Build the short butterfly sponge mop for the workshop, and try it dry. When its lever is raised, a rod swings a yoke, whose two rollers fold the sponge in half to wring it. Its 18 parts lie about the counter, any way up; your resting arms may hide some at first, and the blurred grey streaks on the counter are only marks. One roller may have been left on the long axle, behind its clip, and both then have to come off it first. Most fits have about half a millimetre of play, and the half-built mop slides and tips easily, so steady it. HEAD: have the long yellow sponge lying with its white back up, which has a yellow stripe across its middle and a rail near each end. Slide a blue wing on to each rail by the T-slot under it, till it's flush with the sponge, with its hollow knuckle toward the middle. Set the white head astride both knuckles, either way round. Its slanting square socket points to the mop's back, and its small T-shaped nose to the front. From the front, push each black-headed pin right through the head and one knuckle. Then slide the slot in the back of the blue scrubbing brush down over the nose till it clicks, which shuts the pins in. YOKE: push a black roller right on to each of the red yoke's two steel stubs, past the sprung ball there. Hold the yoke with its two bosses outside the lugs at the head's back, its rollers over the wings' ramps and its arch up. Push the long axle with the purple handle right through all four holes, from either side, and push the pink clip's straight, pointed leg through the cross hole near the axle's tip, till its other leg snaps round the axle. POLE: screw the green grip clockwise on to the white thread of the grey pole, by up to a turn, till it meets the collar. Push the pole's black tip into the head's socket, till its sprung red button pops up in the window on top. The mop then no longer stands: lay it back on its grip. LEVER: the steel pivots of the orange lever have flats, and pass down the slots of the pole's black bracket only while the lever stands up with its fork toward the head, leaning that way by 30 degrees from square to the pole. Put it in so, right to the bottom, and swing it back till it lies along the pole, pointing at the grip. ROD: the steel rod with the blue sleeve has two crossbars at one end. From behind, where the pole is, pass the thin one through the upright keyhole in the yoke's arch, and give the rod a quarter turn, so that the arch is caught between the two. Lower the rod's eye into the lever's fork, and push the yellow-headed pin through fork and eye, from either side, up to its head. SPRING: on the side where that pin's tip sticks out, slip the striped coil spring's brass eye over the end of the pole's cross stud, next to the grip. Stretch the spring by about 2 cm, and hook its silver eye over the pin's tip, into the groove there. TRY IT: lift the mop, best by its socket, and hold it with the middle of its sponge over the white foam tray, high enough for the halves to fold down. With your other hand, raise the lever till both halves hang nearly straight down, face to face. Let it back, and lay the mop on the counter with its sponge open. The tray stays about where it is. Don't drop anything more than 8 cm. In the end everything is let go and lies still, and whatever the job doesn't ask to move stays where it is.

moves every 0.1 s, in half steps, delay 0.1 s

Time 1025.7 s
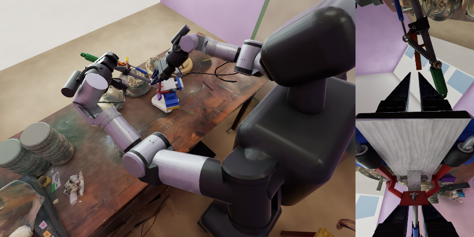C558 R469683416439578486523500403028e575626399 L431628409497527596417553482022e481628296

R556526490509490478490 L503476453
R561530491509490478490 L498476449
R559528490508490480490 L502482445
R565530489508490480490 L506484435
R566532491508492480490 L508484430
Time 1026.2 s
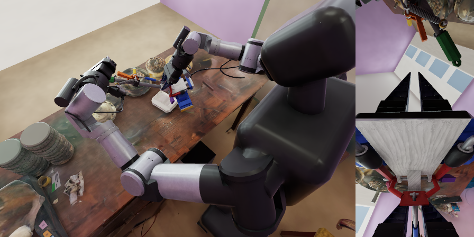C558 R484690413455588487531502405028e581627403 L432626396497527596417553483022e480633285

R538520495505494489490 L504486460
R537520493505494489490 L506492459
R554528493508492483490 L511494442
R566536491508490480490 L509494429
R538522495505494489490 L507492457
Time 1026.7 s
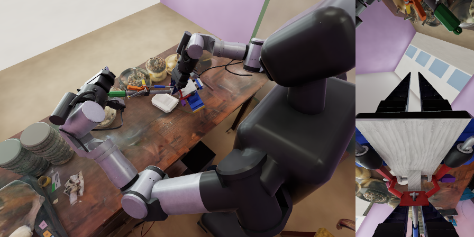C558 R497697411469595490538502407028e586628405 L434625381497527596417553483022e481638273

R538522495505496489490 L501492484
R554532493508494483490 L501490499
R566542491508490480490 L500490500
R538524495505494489490e511516497 L500490500
R537526496505496489490e505516494 L499490499
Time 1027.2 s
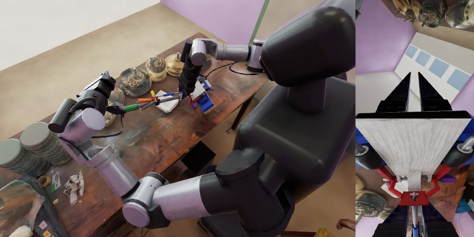C558 R510704409483598494543502410028e590630406 L435625377497527596417552483022e481640269

R546536491507492484490 L499492499
R559548490508490477490 L499494501
R537528496505494486490 L499494501
R528528493504496490490 L500494500
R532536495505494486490 L500494500
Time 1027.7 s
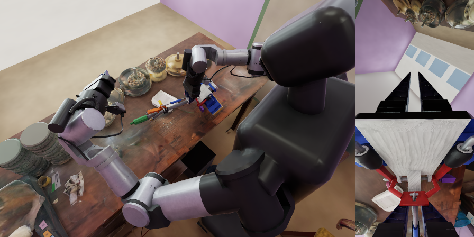C558 R520711408495600499548501413028e590633405 L435625377497527596417552483022e481640269

R538540495505494483490 L499494501
R528530496505494489490 L499494501
R517520499504496493490 L500494500
R511520497 L500494500
R507520498 L499494501
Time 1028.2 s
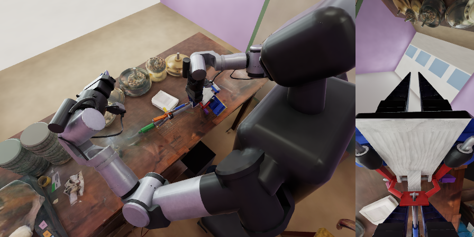C558 R526719407505600502552500415028e589635404 L435625377497527596417552483022e481640269

R507520501501500496490 L499494501
R504516501 L499494501
R501512501 L499494501
R500512503 L500494500
R501514501 L500496500
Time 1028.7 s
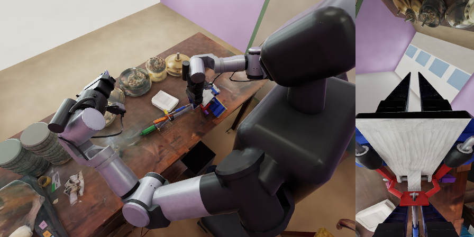C558 R526723407506600503552499415028e589636402 L435625377497527596417552483022e481640269

R504516501 L500496500
R504512501 L497496500
R504506501 L497496500
R503504500 L500496500
R503504500 L500494500
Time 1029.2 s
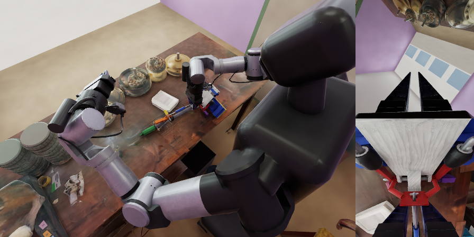C558 R526724407506600503552499415028e588637402 L435625377497526596417552483022e481640269

R503504500 L500494500
R503504500 L500496500
R503504500 L500496500
L500496500
L500496500
L500496500
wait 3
R501500499500500500516
R501500499500500500516
R501500499500500500513
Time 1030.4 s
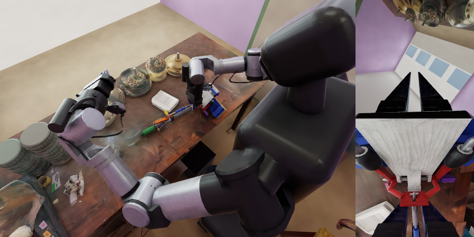C558 R527725407506600503553499415035e588637402 L435624377496526596416552483022e481640269

hold
hold
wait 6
R499472501
R497444500
R490430499
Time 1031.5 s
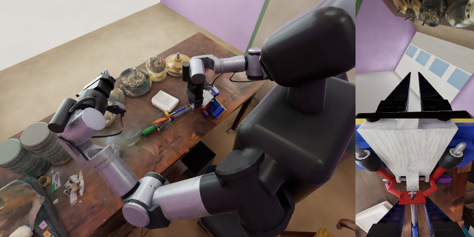C558 R527722407507600503552499415042e589636403 L435624377496526596416552483022e481640269

R490432496
R491432497
R491432497
R490432499
R492432500
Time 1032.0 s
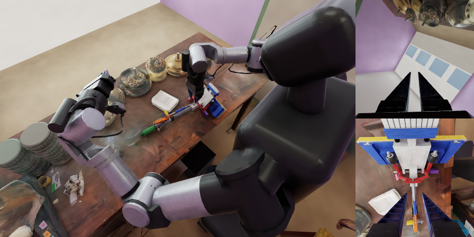C558 R526704406507600503552499415042e589629406 L435624377496526596416552483022e481640269

R494458500
R496486499
hold
hold
hold
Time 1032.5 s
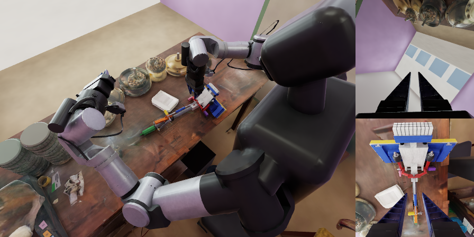C558 R525697406506600503552500415042e588626408 L435624377496526596416552483022e481640269

hold
hold
hold
hold
hold
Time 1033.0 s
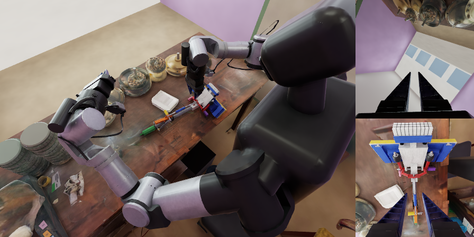C558 R525697406506600503552499415042e588626408 L435624377496526596416552483022e481640269

hold
hold
hold
hold
hold
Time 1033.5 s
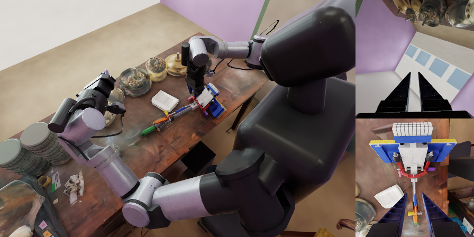C558 R525697406506600503552499415042e588626408 L435624377496526596416552483022e481640269

done
